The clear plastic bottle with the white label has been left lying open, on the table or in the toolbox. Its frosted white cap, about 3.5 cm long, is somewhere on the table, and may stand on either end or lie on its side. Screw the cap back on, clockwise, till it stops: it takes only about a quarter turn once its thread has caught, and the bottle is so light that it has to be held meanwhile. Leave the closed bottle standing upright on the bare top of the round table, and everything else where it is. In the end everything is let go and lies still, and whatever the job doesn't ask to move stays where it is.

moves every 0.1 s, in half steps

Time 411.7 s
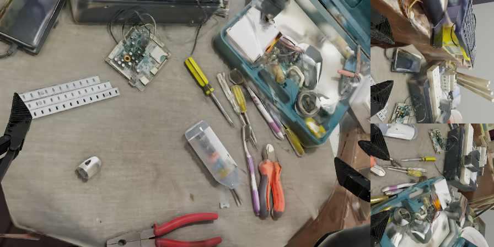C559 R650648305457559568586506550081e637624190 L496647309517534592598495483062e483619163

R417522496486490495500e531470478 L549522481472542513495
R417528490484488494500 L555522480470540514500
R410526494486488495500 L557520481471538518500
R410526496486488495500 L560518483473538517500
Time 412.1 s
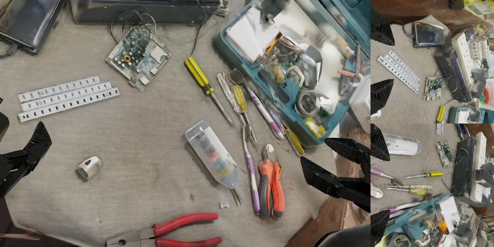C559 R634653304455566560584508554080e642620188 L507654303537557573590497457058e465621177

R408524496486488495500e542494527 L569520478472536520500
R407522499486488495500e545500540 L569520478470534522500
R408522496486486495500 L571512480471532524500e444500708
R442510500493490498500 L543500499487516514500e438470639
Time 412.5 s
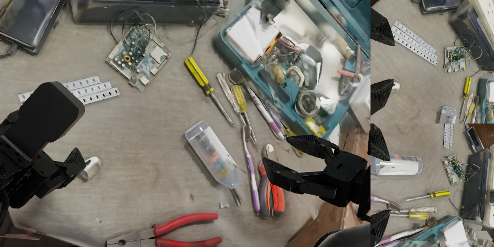C559 R615659303453574548580512559080e650621197 L523660296544576548578495437058e458628208

R445508502493490498500 L537516482477516522500e441452668
R442516500491492496500 L545522474470518526500e454442685
R431512503493490498500 L552524468464520530500e466426699
R447508503496494499500 L538524472465516532500e476422682
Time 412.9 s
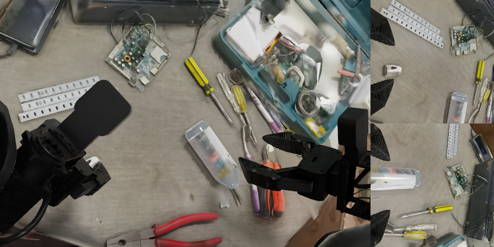C559 R604662302453578541577514562080e652625206 L533663292541585533572492431058e451621230

R455504503496494499500 L521526478469512533500e491426653
R472504503 L504524491480506526500e497442602
R478500503 L504512499491504513500
R490502501 L502504500
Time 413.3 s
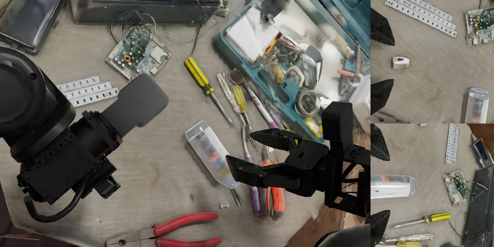C559 R599663302452579539576515563080e651627211 L536666289530593520570492429058e451612249

R496500499
hold
hold
hold
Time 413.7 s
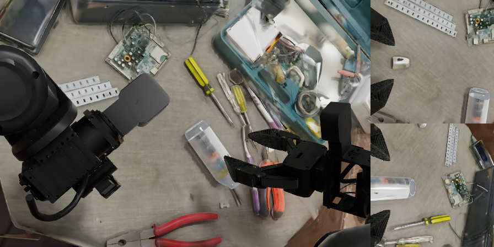C559 R598663302452579539576515563080e651627211 L536667289530593519570492429058e451612250

hold
R497518505 L504518501
R490538509 L507534504500498502500
R481554507 L510548499e508508498
R481560505497498503500 L512552499496498501500e506506500
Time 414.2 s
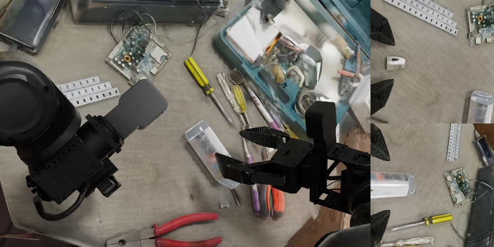C559 R596670305452579539576514563080e650627210 L537674290529594520571493430058e453614249

R484556502 L508546498
R488548503 L508540500496496501500
R488536501 L507532496
R490528501 L505526497e497496505
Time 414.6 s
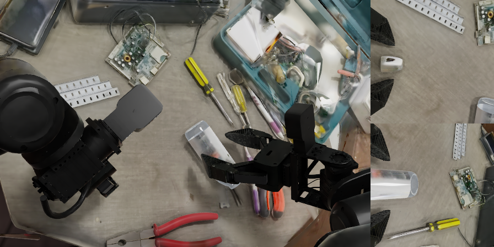C559 R594679306452579538576515564080e648628209 L539681291528594519572492431058e455616249

R492518500 L503514497e494488508
R494510500 L498508499
R496504499
hold
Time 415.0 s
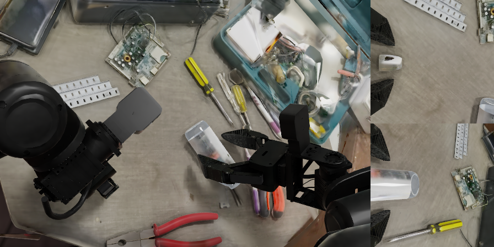C559 R594681306452579538576516564080e648628209 L539683291528594519572492431058e454615249

hold
hold
R498502499499500502460 L500500498500500500460
R500502500499500502460 L500500498500500500460
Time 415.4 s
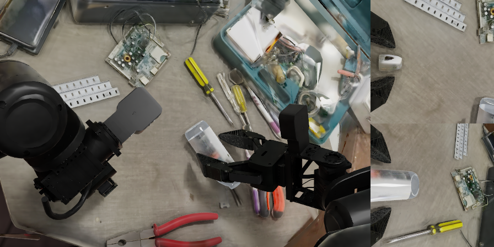C559 R593681306451579538576516563064e648628209 L539683291528594519572492431041e454615249

R500500500500500500460 L500500498500500500460
R500498502500500500460 L500500500500500502468
R500498500500500500460 L498500500500500502475
R500500500500500500460 L500500500500500500475
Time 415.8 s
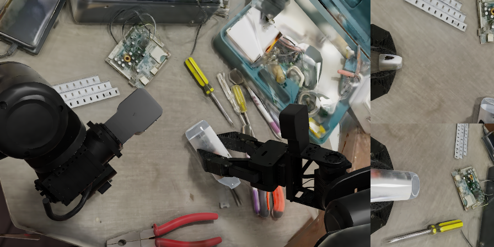C559 R593681306451579538576516563048e648628209 L539683290527594519572493431026e454615250

R500500500500500500460 L500500500500500500475
hold
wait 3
R500474500 L500476500
R500446500 L500452500
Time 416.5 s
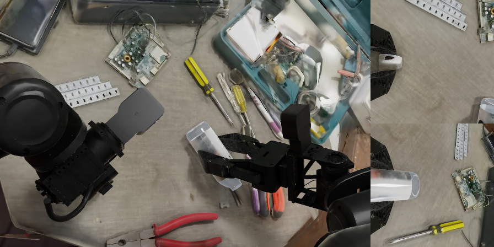C559 R593678305451579537576517563048e648627208 L539680289527594518572492431026e454614250

R484422496519488501490 L508428506498498490490
R471416485537478501490 L515418509495496481490
R467446459539472500490 L514432513497494478490
R467470451539470498490 L513450511495496481490
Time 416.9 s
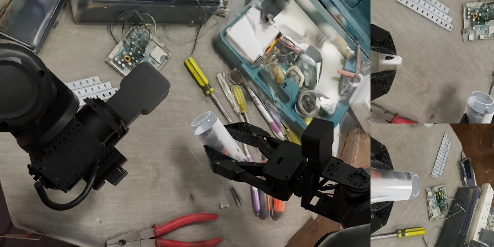C559 R586662304443566549564498577047e653619197 L542666290538591515572481433026e450609251

R468486446536472497490 L514460505494496483490e483482496
R466488447535470499490 L514462507496494483490e482484494
R466490447535470499490 L514460507495494481490
R469490452539472498490 L516460504493496479490
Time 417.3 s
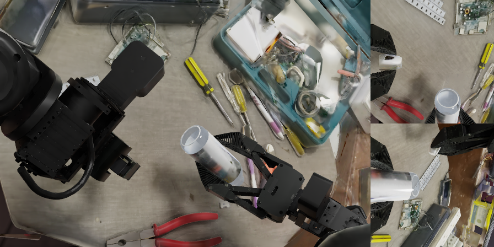C559 R579655296432550554546472584047e658604185 L546658290550586512570468437026e447607250

R465488453539470498490 L515462502493496479490
R463486454537470499490 L514462505493494479490
R462482458539470500490 L516462504493494479490
R463482460541470500490 L516462504493494479490
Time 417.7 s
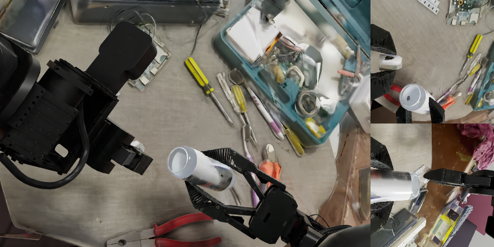C559 R570650288421533551528446579047e662599185 L549651290562578509566454441026e445607247

R464482464541470500490 L516462504493494479490
R463478466541470500490 L514462505493494479490
R463476466541470500490 L514462505493496479490
R463474466543470499490 L514462505493496479490
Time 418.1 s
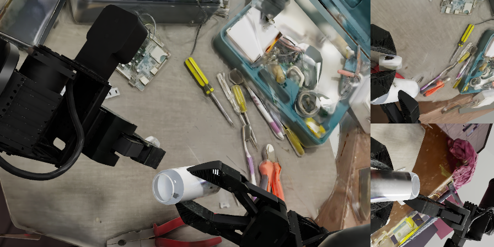C559 R562644280410519540512423563047e665602191 L553643291573568507560441446026e444607244

R461472469543470499490 L516462504493494479490
R462472471544470501490 L514462505493494479490
R462470471544468501490 L515462502493494479490
R462472471544470501490 L514462505493494479490
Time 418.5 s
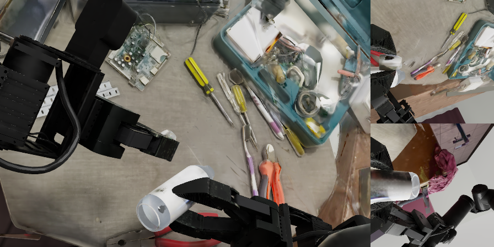C559 R554639273403508523501407537047e666608199 L556635291582556506552430451026e443608241

R462468471546470501490e487540538 L515462502493496479490
R462468471546470501490 L516462504493496479490
R461466475546472503490 L516462504491494480490
R458464472544470503490 L516460504490494478490
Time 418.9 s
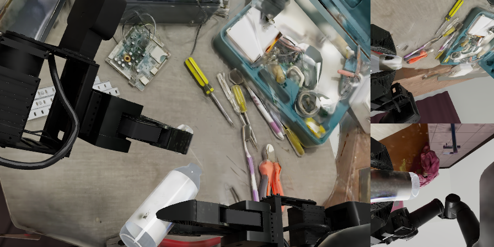C559 R547634266400504506496400509047e664614206 L559628292589546506544421456026e443609239

R460464471544470503490 L515464500493496479490
R460464471546470503490 L512466499493496481490
R468470479535476501490 L505474488494496485490
R478476487523484502490 L498482478497498486490
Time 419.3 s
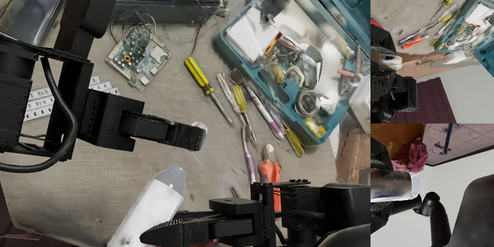C559 R540628260401504486499402478047e661621217 L561621290594533506533413462026e443611235

R490490494513492501490 L491494471498498492490
R495496497 L485504473
L491504482
L497500495
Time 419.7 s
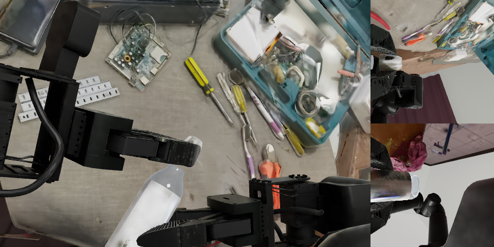C559 R539627259401505484500403475047e661622219 L559621286595531507531413463026e440610229

hold
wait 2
R501498498 L495498497
L492500494
L491504490
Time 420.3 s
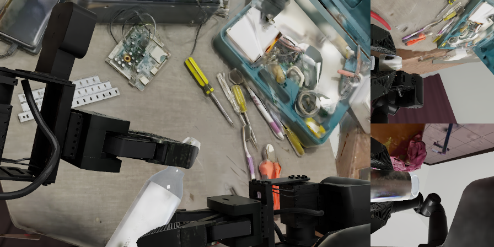C559 R539627259402504483500403475047e661622219 L559621285595531507531413463026e440609228

L493504487
L493504489
L493502489
L494504491
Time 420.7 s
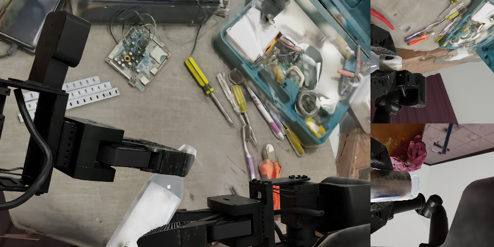C559 R539627259402505483500403475047e661622219 L557622282595530507531412463026e438608225

L494504493
R500500500504498507490 L496502493496502491490
R500498500508496515490 L497502495491504482490
R500498502512494524490 L496504499481506468490
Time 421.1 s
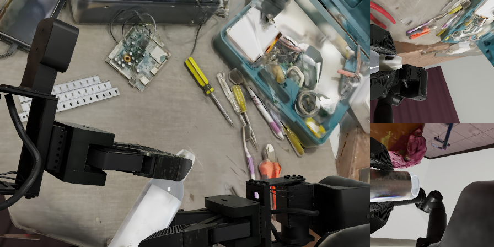C559 R539626258402497480509405470047e659623218 L557621281598520503520408466026e440610223

R501496504517492533490 L498502500477508458490
R500498506517492535490 L499504502474510455490
R497498505517492535490 L498504500474512453490
R499498502517492535490 L500504500474512455490
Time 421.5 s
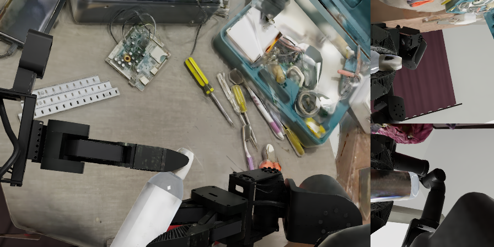C559 R539625258407476472534415460047e654627219 L556620281599486494486403481026e447619224

R499496502517492535490 L500504500474512455490
R499496502517492535490 L500502500474512455490
R500500500500500500490 L500500500500500500490
R500500500500500500490 L500500500500500500490
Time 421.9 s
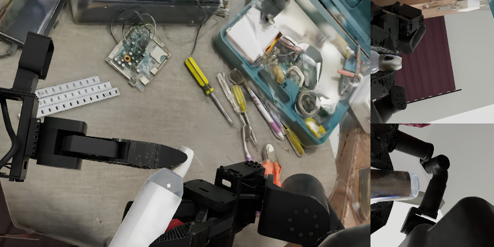C559 R540624258412465467547424456048e651629221 L556619281597479492478404483026e451622226

R506502499508498506490 L504500501
hold
hold
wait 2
R500488502 L500488500
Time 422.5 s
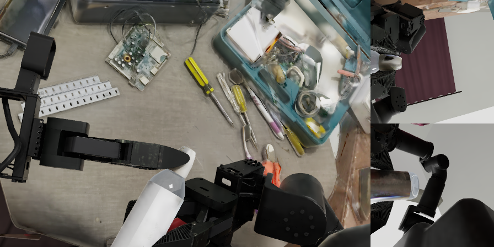C559 R540624258413464466549426455048e651629222 L556619281598480492479404482026e450622226

R502476501500500502490 L502478500
R502482501 L502482500
R505482503501500504490 L502482500499502496490
R505476503501498504490 L502476501
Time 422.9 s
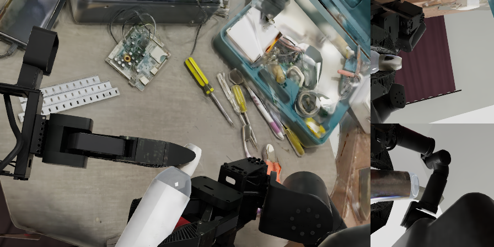C559 R541620258414462465551427455048e651629222 L557614281598479492478404483026e450621226

R505472503503498505490 L504472501497502495490
R505474503505498505490 L504474499
R507474502503498505490 L504474499499502494490
R507472502504498507490 L504472499498502492490
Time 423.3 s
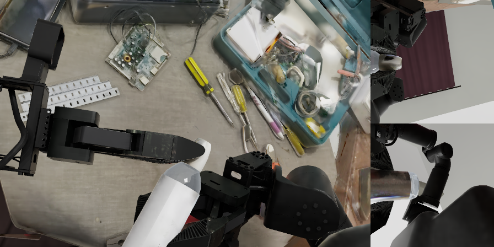C559 R541615258416459463554430454048e651629223 L557609282597476492475404484026e450621228

R507470502504498509490 L506470499496502493490
R505468505506498509490 L506468500496502493490
R503478505503500505490 L504478499499502494490
R505478503504500507490 L504478499499504494490
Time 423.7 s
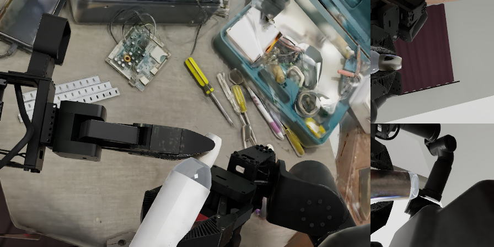C559 R542610258419457461558434453047e651629225 L558604282596473492472405486026e450621229

R505472503504498509490 L504472499496504491490
R505466503505498511490 L504466499495504489490
R505470503505498511490 L506470499496502491490
R505472503507498511490 L506472499496504491490
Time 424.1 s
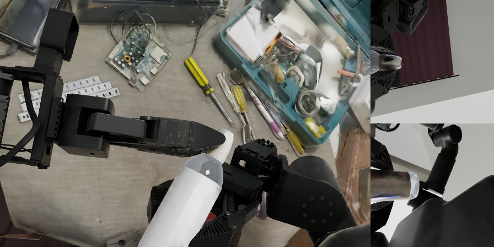C559 R543605259423452458563439452047e650630227 L559599283594467491466406489026e451621230

R505470503507496513490e500502523 L505468497495504489490
R505476503505496511490e501500520 L503474497496504491490
R502484501504498507490 L505482497496504493490
R503486503503498505490 L506484499499504494490
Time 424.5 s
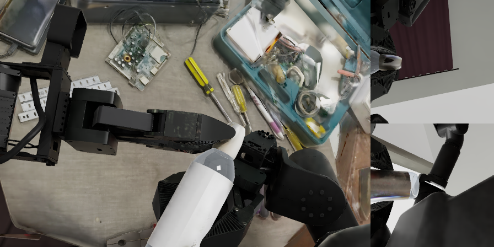C559 R544600259427449455568446451047e649630230 L559595283592462490461408492026e452622232

R500490502 L503488497
L503494497
L503500495
L503500495
L503500495
L503500495
L503500495
L503500495
L503500495
L503500495
L501500496
L501500496
L501500496
L501500496498500499524
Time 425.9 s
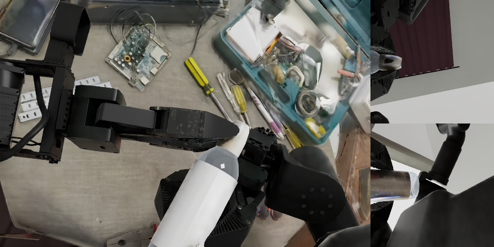C559 R544599259428448454570447451047e649631231 L559593283592461490460409492027e452622233

L501500498498500499524
L501500498500500500521
L499500504500498502510
L499500504
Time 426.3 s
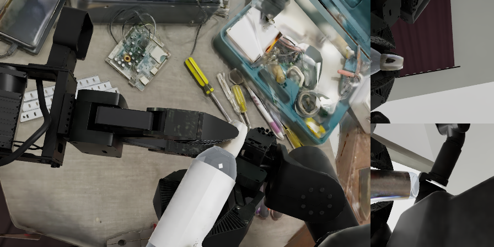C559 R544599259428448454569447451047e649631231 L560593282591461489460409493049e452622232

L497500505
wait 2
L484508510503498505500
L468514519507496513500
R506514507507502496490 L449516527509494520500
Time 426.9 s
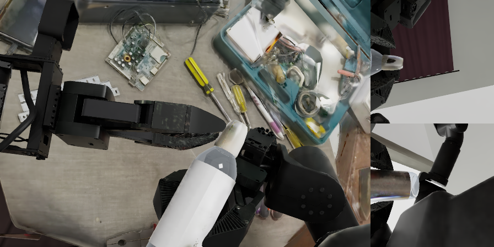C559 R544599259428448454569447451047e649631231 L557595284593465490464407490049e450620232

R510528516513504493490 L441516527513492526500
R521558534526508481490 L442510523513492526500
R529580548537510474490e552462542 L448504515512492522500
R533588556540512471490e557456545 L451500510510494522500
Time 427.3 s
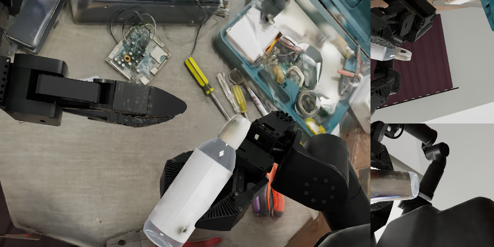C559 R548612266419469450559450436047e656626236 L544597289598484494483403481049e441610232

R534592551540510469490 L452500508510494522500
R536590551540510471490 L461498508511494518500
R534588553540510471490 L468500504508496515500
R534588553540510471490e539456525 L484500500504500507500e483472498
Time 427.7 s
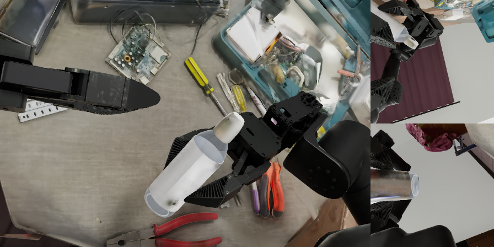C559 R555631277412501452544461419047e663619241 L537597290600495496494403475049e436602230

R534586553540510471490e541454525 L496500501e490482501
R538592552540510469490
R536588551538510472490
R536588551538510472490
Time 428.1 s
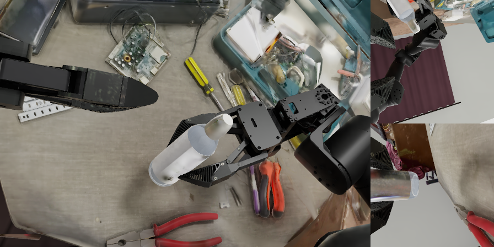C559 R562649288413533464531480407047e669613243 L537597290600496496495404474049e435600230

R535588549538510472490
R531578540531508478490e516478500
R524568531526508481490e515480502
R520562522519504485490
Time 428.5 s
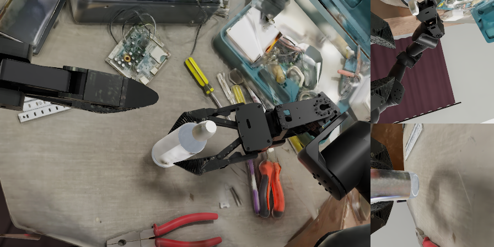C559 R567665297418553479523498403047e671610243 L537597290600496496495404474049e434600230

R513552511510502491490 Le493490498
R505540505 Le493488498
R500528500
R498520499e501494510
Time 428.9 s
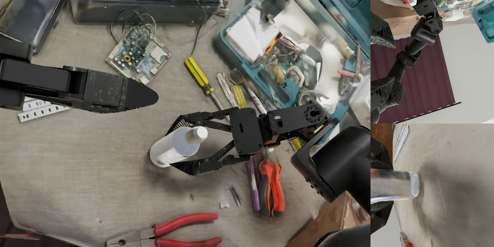C559 R568672298419556482522500402047e670611243 L537597290600496496495404474049e434599230

R498514499e505490513
R502508501
hold
hold
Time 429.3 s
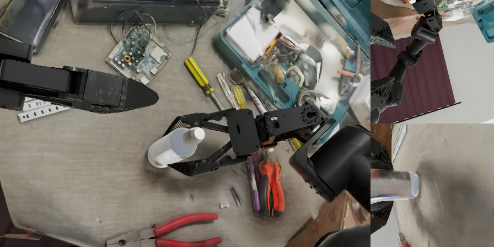C559 R568673298419556482522500403047e671610244 L537597290600496496495404474049e434599230

hold
hold
R502502500500500500534
R502502500500500500534
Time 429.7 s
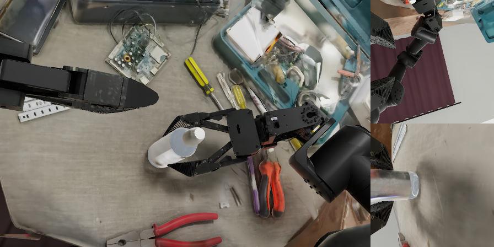C559 R568673298419556482522500403058e671610244 L537597290600496496495404474049e434599230

R502502500500500500530
R500498500500500500514
hold
hold
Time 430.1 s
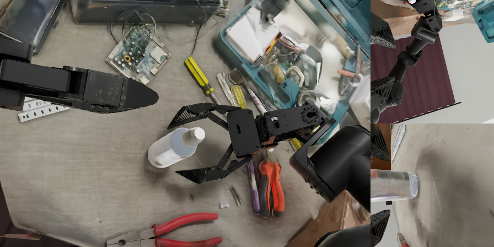C559 R568673298419556482522500402080e671609244 L537597290600496496495404474049e434599230

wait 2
R513486503
R528474505
R553454513
R568442516
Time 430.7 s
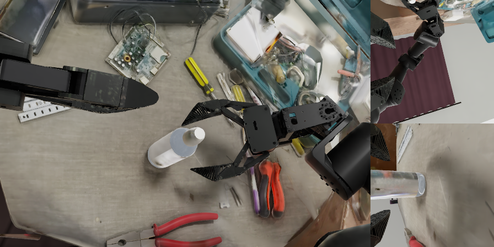C559 R575666299418555481522500402080e675604244 L537597290600496496495404474049e434599230

R567448518
R555462513
R537474507
R526482506
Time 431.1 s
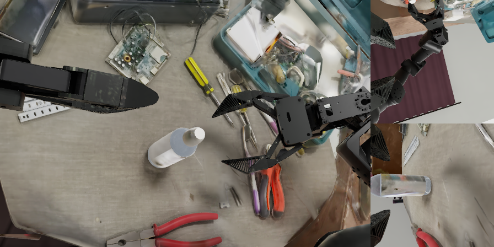C559 R584658302419555482522500402080e680595244 L537597290600496496495404474049e434599230

R513492501
R504498501
hold
hold
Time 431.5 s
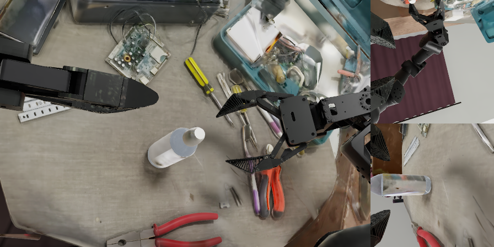C559 R586658302419556482522500402080e681593244 L537597290600496496495404474049e434599230

hold
hold
hold
hold
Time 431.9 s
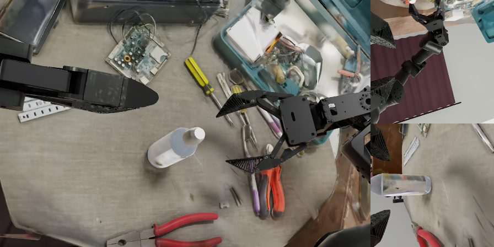C559 R586658302419556482522500402080e681593244 L537597290600496496495404474049e434599230

hold
hold
hold
hold
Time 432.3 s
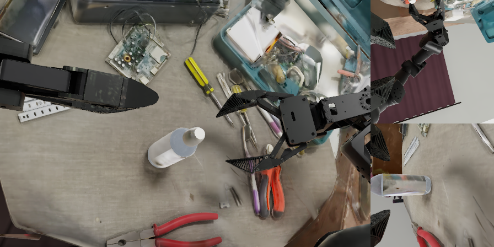C559 R586658302419556482522500402080e681593244 L537597290600496496495404474049e434599230

hold
hold
hold
hold
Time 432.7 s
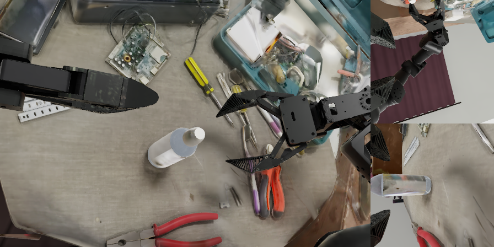C559 R586658302419556482522500402080e680593244 L537597290600496496495404474049e434599230

done
